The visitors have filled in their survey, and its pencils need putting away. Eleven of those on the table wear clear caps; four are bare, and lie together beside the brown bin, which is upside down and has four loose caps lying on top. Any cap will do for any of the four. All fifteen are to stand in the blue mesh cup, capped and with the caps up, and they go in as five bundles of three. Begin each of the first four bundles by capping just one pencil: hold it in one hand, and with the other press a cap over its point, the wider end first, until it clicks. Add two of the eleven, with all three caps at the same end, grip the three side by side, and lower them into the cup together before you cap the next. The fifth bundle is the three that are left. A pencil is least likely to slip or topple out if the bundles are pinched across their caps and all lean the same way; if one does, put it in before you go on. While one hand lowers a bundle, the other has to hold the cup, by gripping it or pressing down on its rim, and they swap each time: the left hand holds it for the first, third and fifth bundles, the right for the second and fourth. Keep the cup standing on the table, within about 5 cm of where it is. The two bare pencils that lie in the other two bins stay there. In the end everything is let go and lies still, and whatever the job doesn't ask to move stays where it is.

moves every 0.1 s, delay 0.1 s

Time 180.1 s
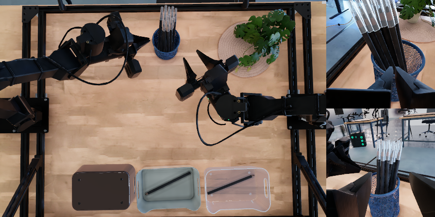C588 R520669291448514584585511551043 L478683305585540533536500407009

R506500496 L442489485500500500524
L454493489501500500532
L467495492501500500516
L485496496500500499509
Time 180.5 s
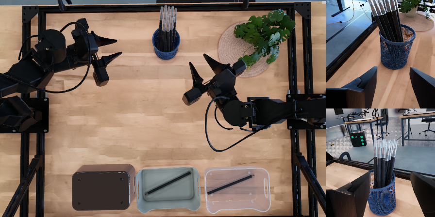C588 R521669290448515584586511550043 L463680301585541534536500407042

L495498499
hold
hold
L501497501
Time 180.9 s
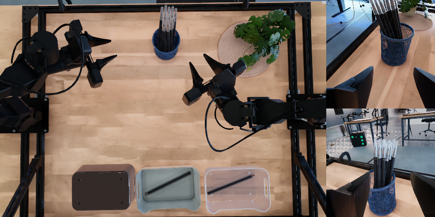C588 R521669290448515584586511550043 L461680300585540533536500407043

L501497501
hold
hold
hold
hold
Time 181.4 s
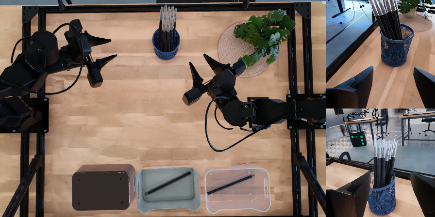C588 R521669290448515584586511550043 L461680301585540533537500407043

hold
hold
hold
hold
